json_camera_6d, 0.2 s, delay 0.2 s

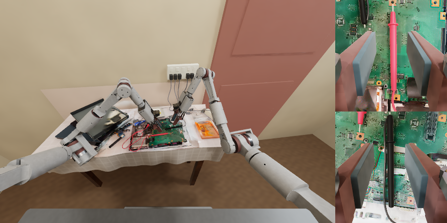R 39 59 702, -38 78 51, -26 -61 75, 28. L -47 95 660, 40 66 63, 16 63 -76, 28. Base. Head 0 39. Camera 579, 0 -77 -64
{"right": {"position": [0.039, 0.059, 0.702], "rotation": [-0.890, -0.148, -0.432, -0.259, -0.614, 0.745], "gripper": 0.028}, "left": {"position": [-0.047, 0.095, 0.660], "rotation": [0.902, -0.405, -0.151, 0.157, 0.633, -0.758], "gripper": 0.028}, "base": [0.000, 0.000, 0.000], "head": [0.000, 0.679]}

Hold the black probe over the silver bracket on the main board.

{"right": {"position": [0.038, 0.068, 0.708], "rotation": [-0.890, -0.149, -0.431, -0.260, -0.612, 0.747], "gripper": 0.028}, "left": {"position": [-0.047, 0.103, 0.665], "rotation": [0.901, -0.407, -0.148, 0.162, 0.634, -0.756], "gripper": 0.028}, "base": [0.000, 0.000, 0.000], "head": [0.000, 0.679]}
